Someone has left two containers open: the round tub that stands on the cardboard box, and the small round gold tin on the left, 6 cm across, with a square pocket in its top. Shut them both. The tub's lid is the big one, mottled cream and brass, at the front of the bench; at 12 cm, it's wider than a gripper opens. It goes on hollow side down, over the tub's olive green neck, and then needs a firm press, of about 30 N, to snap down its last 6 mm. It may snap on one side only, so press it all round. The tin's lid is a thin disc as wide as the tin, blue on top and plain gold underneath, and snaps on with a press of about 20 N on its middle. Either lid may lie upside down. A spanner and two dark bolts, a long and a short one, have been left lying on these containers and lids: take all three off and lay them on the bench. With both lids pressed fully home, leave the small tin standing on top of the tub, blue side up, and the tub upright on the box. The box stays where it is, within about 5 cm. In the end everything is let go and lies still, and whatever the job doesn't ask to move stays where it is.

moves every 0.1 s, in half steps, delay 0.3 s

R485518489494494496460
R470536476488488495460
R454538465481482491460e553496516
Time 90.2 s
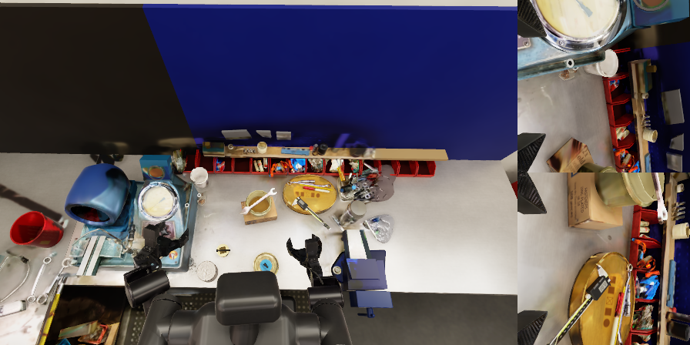C563 R549817328489560579599499514103e561765194 L412784330525560576596497471103e422773211

R447532459477478489460e562500526
R456512473485480491467
R454502473485482493478
R445502462479478489490
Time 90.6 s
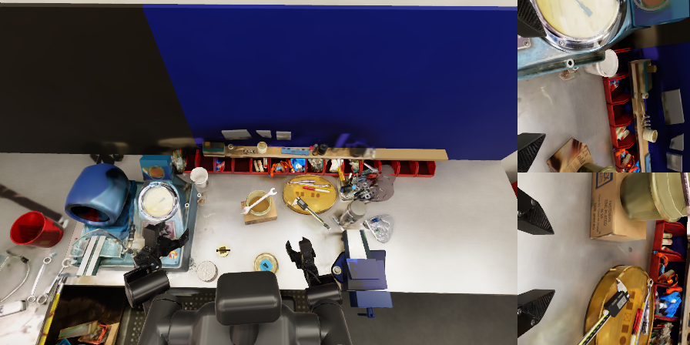C563 R543825322486570570597496523060e566764196 L412784330525560576596497471103e422773211

R454492477487482493500
R454492479487482493500
R449500461479478489500
R454492479488484495500
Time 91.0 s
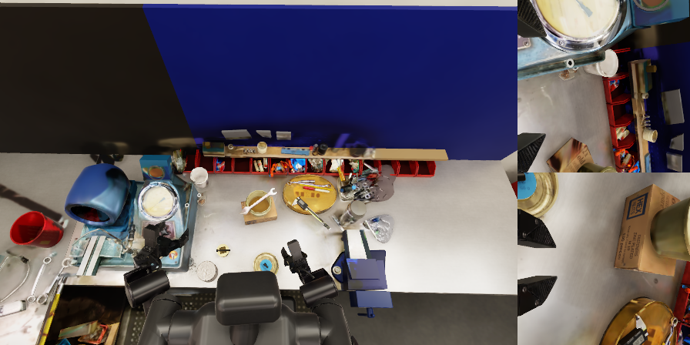C563 R533827314482579558593494537033e572766202 L412784330525560576596497471103e422773211

R455492481488484495500
R449502463485478493500e531508572
R459492487492484495500
R494496496491492491500e562488592
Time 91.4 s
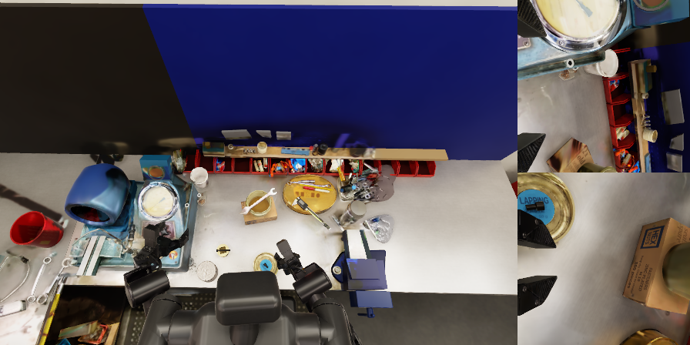C563 R525827307481587545587494549033e574769212 L412784330525560576596497471103e422773211

R491498493487492489500e551488609
R483496487485488489500e538488612
R479496483485486489500e523490603
R483498487487488489500e508492584
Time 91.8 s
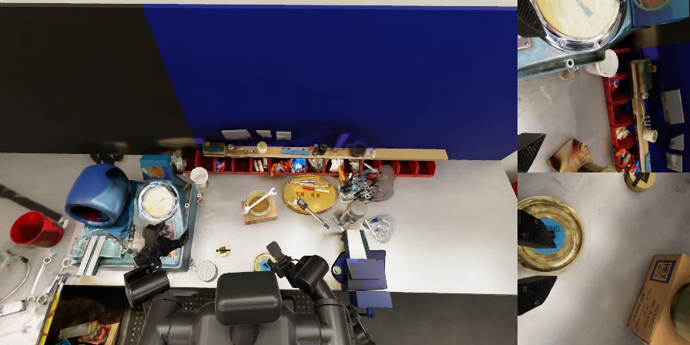C563 R517827301479591536582496557033e580770225 L412784330525560576596497471103e422773211

R488502495491490493500
R488504495494492496500
R487502493496494496500
R487502493496496496500e517484539
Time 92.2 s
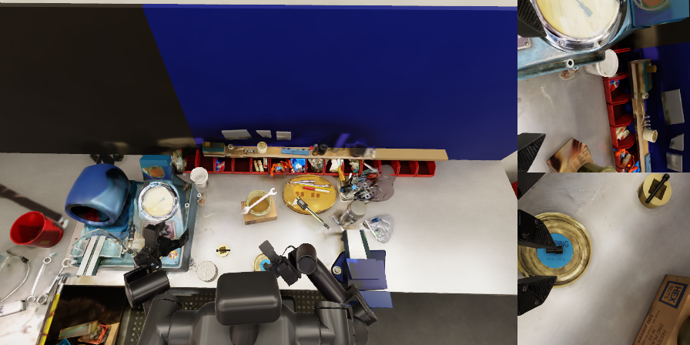C563 R513827297482595526577497564033e583768240 L412784330525560576596497471103e422773211

R487502493494494498500e525478546
R496502496496494496500
R492500497498496496500
R494502496e509488521
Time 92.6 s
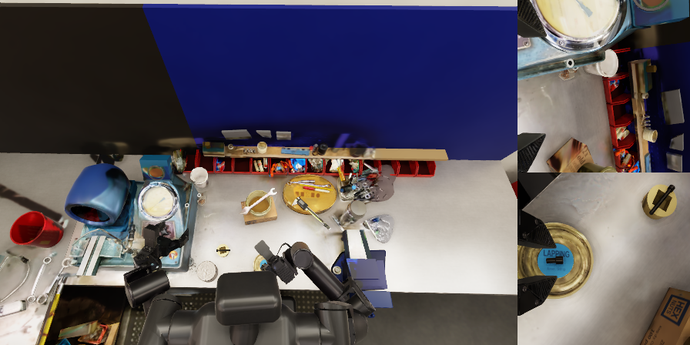C563 R510827295482596521574499567033e583767246 L412784330525560576596497471103e422773211

Re513488515
R504500504
hold
hold
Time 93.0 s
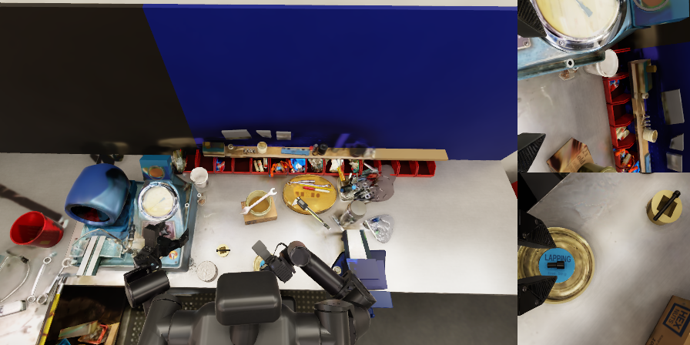C563 R509827294483597519573499568033e585765251 L412784330525560576596497471103e422773211

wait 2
R496522506
R493544511
R494532502e507492512
R496528498e517484519
R502534506
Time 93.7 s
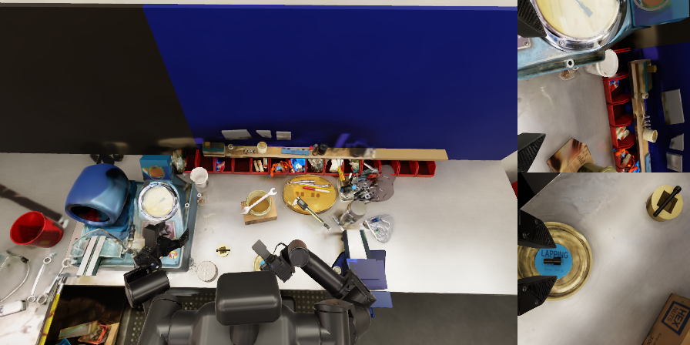C563 R508830296483597520572498569033e585765252 L412784330525560576596497471103e422773211

R500534502
R500528500
R498522500e511488515
R498516500e511486517
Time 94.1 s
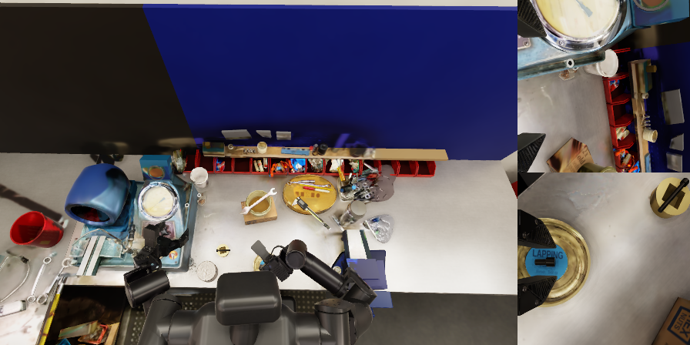C563 R507837297483597520573498569033e586764254 L412784330525560576596497471103e422773211

R504516502
R502516500
R502516498
R502516500
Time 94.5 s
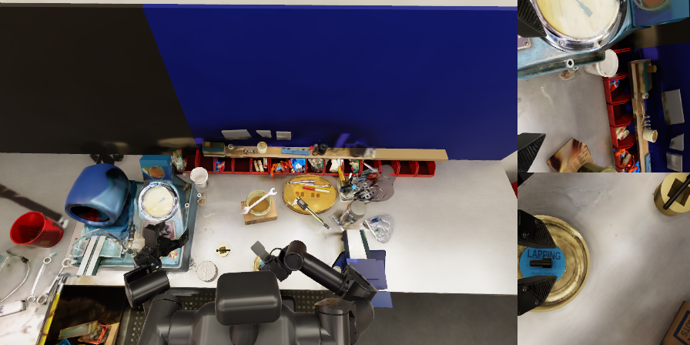C563 R507841297483597520573499569033e587762256 L412784330525560576596497471103e422773211

R502514498
R502506498500502500467
R502502498500502500467e506494506
R502502498498500500479e505494508
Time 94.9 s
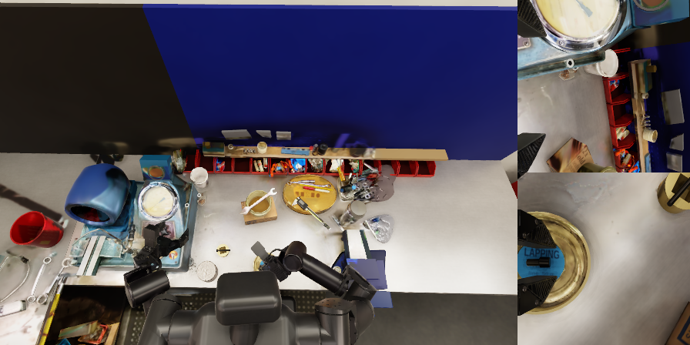C563 R507844297483597520572499569033e587762256 L412784330525560576596497471103e422773211

R502502500500498500488
R502502500500500500488
R502502498500502500488
hold
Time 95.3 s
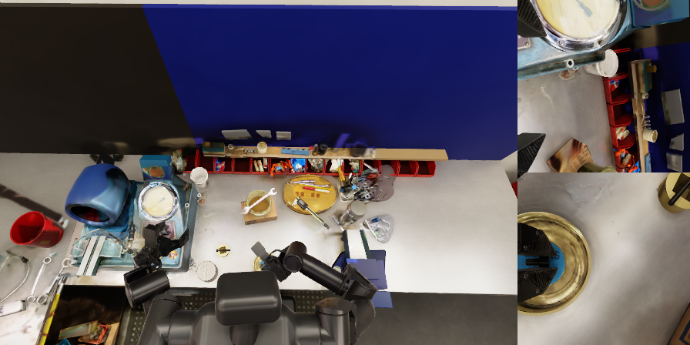C563 R507844297483597520573499569013e588762256 L412784330525560576596497471103e422773211

hold
hold
hold
R500474498
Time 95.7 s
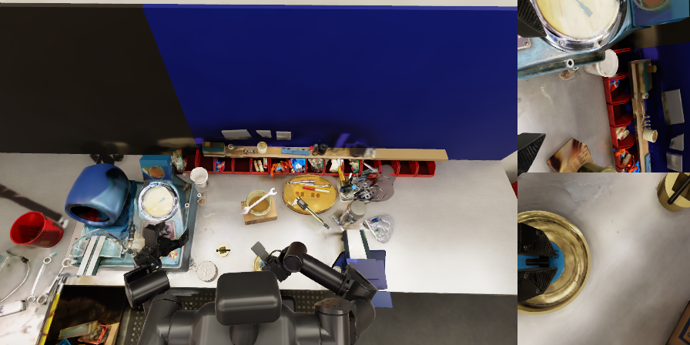C563 R507844297483596520573499568013e588762256 L412784330525560576596497471103e422773211

R500448498
R514448531
R534462554
R529476546
R529496546e520472527
R537512550e522468529
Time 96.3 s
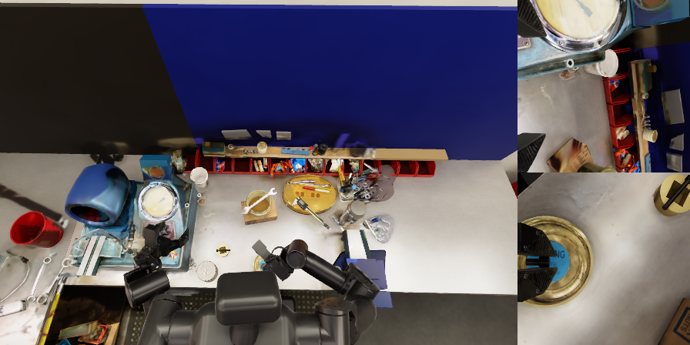C563 R509837298483597518573500569013e590760257 L412784330525560576596497471103e422773211

R553514567
R533506544
R533504544
R535508550
